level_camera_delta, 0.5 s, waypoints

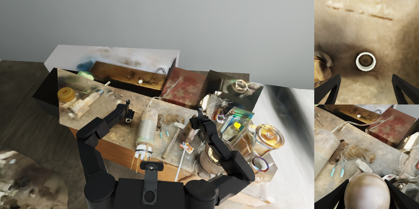R 254 871 575, -22 64 73, 96 1 28, 53. L -225 1072 727, 5 97 22, 98 0 -20, 80. Camera 1152, 1 78 62, 100 -1 0

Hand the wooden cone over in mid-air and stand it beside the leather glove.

R472373503499486498478 L521377447550534463520
